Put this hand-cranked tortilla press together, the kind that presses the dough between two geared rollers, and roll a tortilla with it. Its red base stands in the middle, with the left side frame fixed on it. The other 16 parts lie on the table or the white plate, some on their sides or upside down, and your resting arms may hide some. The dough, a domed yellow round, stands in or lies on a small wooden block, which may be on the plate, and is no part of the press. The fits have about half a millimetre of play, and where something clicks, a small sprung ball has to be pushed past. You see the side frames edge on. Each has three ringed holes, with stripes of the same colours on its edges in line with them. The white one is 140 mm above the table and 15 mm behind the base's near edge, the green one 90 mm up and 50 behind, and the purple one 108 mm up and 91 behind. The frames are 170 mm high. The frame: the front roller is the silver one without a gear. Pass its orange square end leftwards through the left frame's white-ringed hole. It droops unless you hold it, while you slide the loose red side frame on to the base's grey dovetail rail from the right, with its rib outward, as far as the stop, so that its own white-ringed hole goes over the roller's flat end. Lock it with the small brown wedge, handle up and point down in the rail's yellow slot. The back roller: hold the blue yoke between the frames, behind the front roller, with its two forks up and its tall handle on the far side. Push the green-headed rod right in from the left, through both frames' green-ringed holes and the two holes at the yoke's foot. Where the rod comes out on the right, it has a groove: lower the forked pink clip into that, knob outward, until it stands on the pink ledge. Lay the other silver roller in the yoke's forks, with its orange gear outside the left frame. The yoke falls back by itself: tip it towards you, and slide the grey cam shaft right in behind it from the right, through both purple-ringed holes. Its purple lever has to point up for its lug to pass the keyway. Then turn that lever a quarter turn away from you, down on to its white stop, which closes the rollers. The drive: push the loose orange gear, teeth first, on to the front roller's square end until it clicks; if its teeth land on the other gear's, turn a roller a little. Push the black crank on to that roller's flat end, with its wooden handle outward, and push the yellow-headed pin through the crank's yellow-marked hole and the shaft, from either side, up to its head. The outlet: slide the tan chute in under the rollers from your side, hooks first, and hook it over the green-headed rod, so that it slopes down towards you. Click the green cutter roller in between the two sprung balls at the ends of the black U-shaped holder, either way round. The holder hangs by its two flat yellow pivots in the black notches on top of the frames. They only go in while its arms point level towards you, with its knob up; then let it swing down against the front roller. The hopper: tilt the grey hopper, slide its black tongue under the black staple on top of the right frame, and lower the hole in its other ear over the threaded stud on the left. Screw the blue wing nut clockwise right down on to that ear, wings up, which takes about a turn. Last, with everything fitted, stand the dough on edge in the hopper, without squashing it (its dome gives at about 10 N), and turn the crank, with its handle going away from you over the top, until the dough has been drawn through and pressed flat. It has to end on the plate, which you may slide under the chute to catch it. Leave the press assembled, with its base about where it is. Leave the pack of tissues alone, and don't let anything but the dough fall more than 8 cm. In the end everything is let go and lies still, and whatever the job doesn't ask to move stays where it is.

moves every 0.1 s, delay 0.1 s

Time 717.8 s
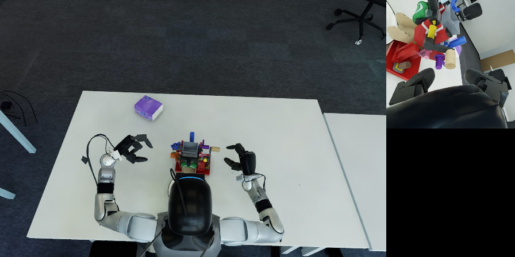C556 R540717368420525554507414550045e573719294 L459702360594521475532451581041e425716306

L504490502489483488500
L505491504488482489500
L508494506487482492500
L510497507486481493500
L512501509486481495500
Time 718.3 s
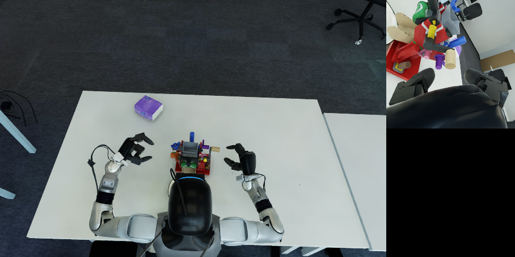C556 R540717368420525554507414550045e573719294 L463698361600503496505464593041e423716300

L512504510485481496500
L513508513484481499500
L515512514483481501500
L515518515482480504500
L514521515483480505500
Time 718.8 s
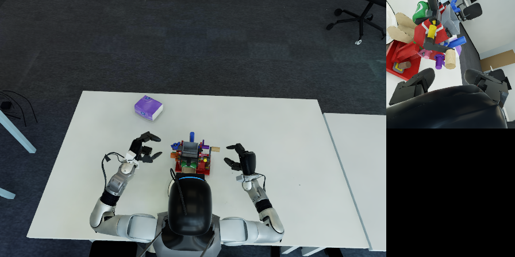C556 R540717368420525554507414550045e573719294 L473699366597502523477486596041e425715305

L513525515482481508500
L512527515483482510500
L509526514484482514500
L507528514485483516500
L504525512487485517500
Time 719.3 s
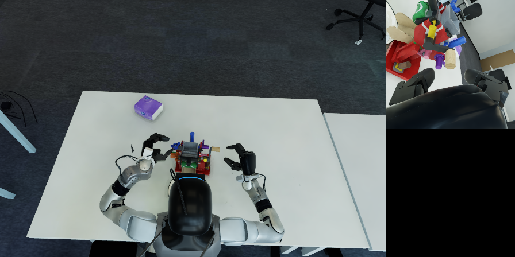C556 R540717368420525554507414550045e573719294 L480705370589520540459499591041e430714316

L502523510490488516500
L502520508494492510500
L501517508497494506500
L500512508499495503500e502501502
L498509509501495502500e501499501
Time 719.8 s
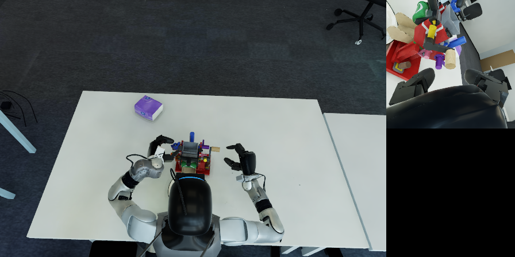C556 R540717368420525554507414550045e573719294 L484712372583535543454502589041e435713323

L497506508501496501500
L498505508501496501500
L498506508501496502500
L499505508502496502500
L496504507502496502500
